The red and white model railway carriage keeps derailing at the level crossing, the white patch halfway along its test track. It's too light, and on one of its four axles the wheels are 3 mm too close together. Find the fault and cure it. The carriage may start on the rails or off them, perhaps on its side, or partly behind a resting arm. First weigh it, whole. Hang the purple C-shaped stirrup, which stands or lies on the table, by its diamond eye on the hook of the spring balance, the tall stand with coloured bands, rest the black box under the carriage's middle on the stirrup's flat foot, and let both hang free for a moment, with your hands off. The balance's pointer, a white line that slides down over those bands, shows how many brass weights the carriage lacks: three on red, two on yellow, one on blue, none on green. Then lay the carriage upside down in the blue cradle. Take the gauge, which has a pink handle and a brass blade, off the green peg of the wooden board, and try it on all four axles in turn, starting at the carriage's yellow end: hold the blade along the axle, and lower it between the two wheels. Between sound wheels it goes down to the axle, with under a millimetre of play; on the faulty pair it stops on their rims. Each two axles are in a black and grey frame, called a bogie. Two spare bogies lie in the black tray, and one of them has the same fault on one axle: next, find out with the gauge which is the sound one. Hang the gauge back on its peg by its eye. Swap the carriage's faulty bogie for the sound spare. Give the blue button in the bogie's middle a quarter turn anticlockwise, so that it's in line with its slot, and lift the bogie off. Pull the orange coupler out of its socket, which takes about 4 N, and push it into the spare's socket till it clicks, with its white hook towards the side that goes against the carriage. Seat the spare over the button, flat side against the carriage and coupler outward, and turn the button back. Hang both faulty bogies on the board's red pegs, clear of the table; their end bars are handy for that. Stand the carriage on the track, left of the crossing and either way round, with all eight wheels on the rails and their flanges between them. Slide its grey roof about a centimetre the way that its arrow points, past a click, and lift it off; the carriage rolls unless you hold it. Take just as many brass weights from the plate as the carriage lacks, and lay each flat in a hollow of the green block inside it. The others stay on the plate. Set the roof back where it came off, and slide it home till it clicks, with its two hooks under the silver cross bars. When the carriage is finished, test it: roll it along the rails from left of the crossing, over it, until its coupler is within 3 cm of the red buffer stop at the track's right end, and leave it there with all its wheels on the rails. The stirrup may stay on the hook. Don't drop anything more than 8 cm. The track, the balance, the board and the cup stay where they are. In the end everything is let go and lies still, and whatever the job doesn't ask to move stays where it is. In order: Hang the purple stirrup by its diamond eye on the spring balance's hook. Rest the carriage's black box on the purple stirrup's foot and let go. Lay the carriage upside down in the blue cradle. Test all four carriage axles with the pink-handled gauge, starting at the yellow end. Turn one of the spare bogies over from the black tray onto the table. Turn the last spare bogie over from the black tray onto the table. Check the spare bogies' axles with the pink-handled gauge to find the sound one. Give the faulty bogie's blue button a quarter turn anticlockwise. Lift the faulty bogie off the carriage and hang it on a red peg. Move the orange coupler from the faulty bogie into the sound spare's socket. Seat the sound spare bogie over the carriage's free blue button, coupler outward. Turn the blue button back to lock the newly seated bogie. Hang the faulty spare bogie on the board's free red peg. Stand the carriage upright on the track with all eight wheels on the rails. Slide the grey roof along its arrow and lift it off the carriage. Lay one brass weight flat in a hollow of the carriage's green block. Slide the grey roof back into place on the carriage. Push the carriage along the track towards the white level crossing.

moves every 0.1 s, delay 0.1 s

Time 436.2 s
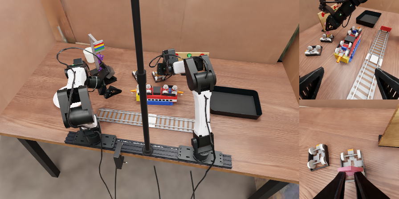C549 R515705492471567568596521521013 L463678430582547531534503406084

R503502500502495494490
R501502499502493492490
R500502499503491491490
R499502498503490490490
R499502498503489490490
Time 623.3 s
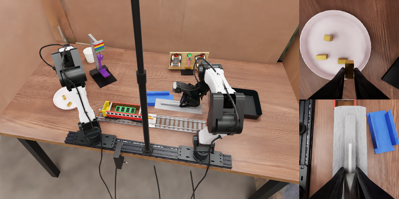C549 R536690408453588508515499599018 L399705451483598510547499588014

L532488482500519499500
L532487482501519499500
L535488479500520499500
L532490481499518499500
L533490481500519499500
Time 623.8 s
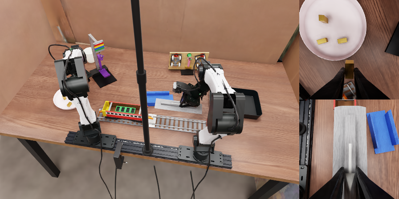C549 R536690408453588508515499599018 L412699444486598514567499574014

L534491479500520499500
L531493480499517498500
L531493480500518498500
L534495479499519499500
L531496480499517499500
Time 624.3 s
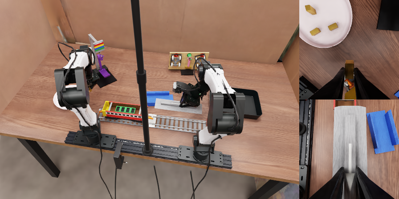C549 R536690408453588508515499599018 L424695437489598517583500556014

L531496481500516498500
L533497478499517498500
L529498479499515498500
L530498479499516499500
L532499477499518501500
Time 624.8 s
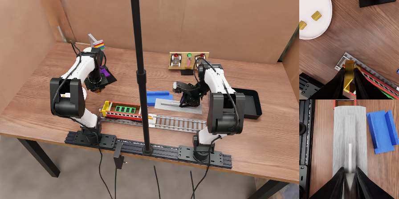C549 R536690408453588508515499599018 L436693431494598519593499537014

L524500481499514501500
L523501481500513501500
L527502478499514501500
L523502480499512501500
L524502481500512500500
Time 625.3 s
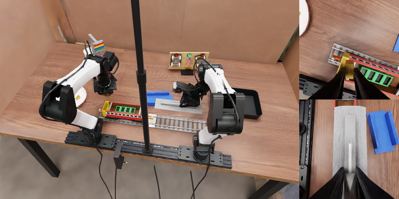C549 R536690408453588508515499599018 L450692425499598520599499512014

L527502478499514500500
L522502480499512501500
L521505482499511501500
L521506484500511501500
L521508484499511501500
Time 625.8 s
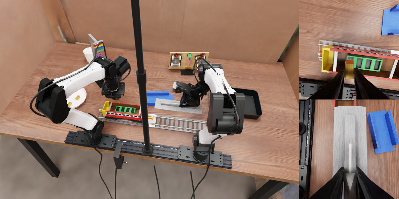C549 R536690408453588508515499599018 L461692418503598520600499491014

L513508490499507501500
L506513494499503501500
L502516495
L501517495499501501500
L500515495
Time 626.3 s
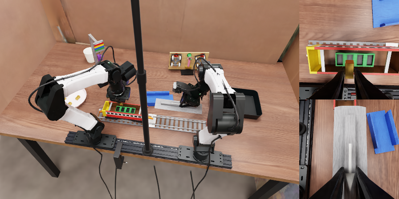C549 R536690408453588508515499599018 L466696416505598519599498484014

L500513496
L499513497
L498513497
L498513497499501501500
L498512497
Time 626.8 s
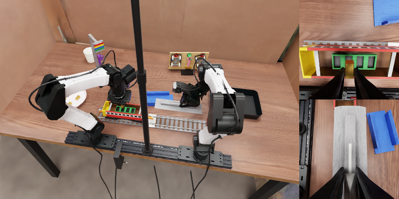C549 R536690408453588508515499599018 L466700415505598519599498484014

L498508497
L498506497
L498505498
L498505498
L498505497
L498505497
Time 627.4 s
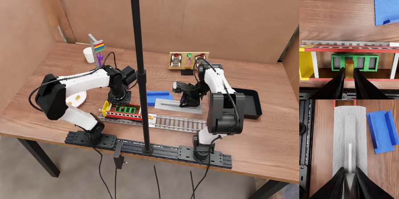C549 R536690408453588508515499599018 L466701415505598519599498484014

L499503498
hold
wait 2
L500503500501501501500
L501505501
L500506501
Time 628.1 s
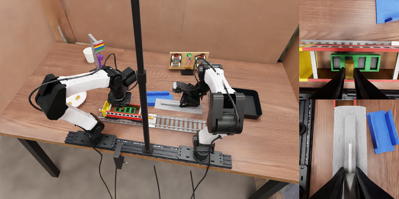C549 R536690408453588508515499599018 L466702415505598518598499483014

L499506501
L498506501
L498505501
L498505501
L499505501
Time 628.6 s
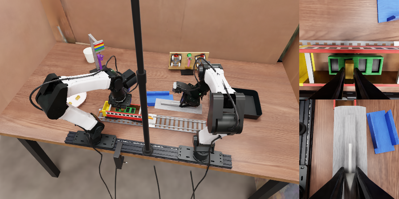C549 R536690408453588508515499599018 L466705415505598519598499482014

L498505501
L498505501
L499503501
L499501501
hold
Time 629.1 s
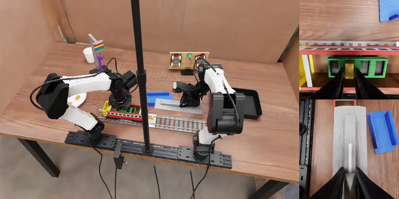C549 R536690408453588508515499599018 L466707415504598519598499482014

hold
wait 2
L499500501501500501514
L499500501501500501505
hold
hold
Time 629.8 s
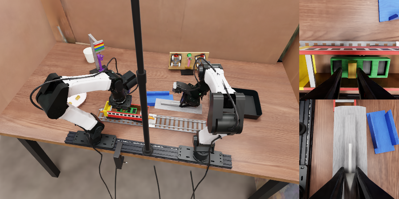C549 R536690408453588508515499599018 L466706415504598519598499482019

hold
hold
hold
hold
hold
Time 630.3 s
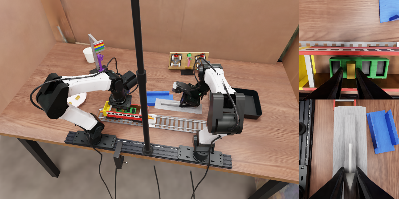C549 R536690408453588508515499599018 L466706415504598520598500482019

L500495500502500498500
L501489501504500495500
L505475503506500492500
L508464505507500491500
L505463505501492491500
L504464507497485490500
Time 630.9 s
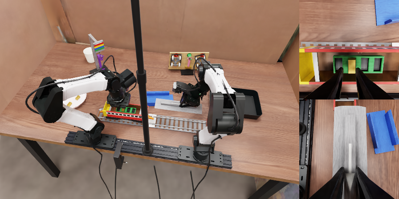C549 R536690408453588508515499599018 L466700416507597524598497483019

L500475504493479489500
L500483503491477488500
L500488501490476488540
L500489500490475488540
L501490500491475488540
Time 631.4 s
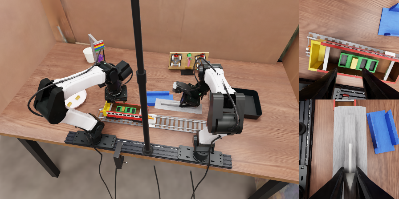C549 R536690408453588508515499599018 L462696417508598517599490513059

L501490501491475488531
L501490501491475488520
L500490502491474488505
L500490501491474488500
L501490501490474488500
